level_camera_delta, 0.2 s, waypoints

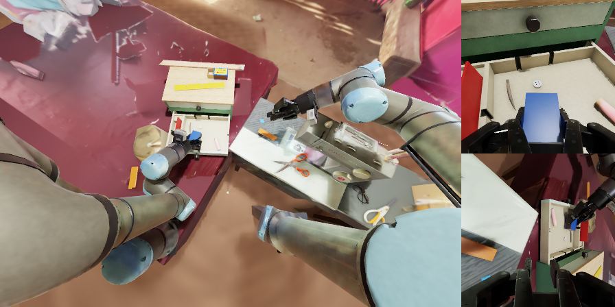R 191 494 328, -70 71 4, -71 -71 4, 30. L -178 634 283, 21 71 68, 95 0 -30, 49. Camera 680, 2 95 30, 100 -2 0

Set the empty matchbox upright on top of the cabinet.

R500500500500500500501 L500486500500500500499
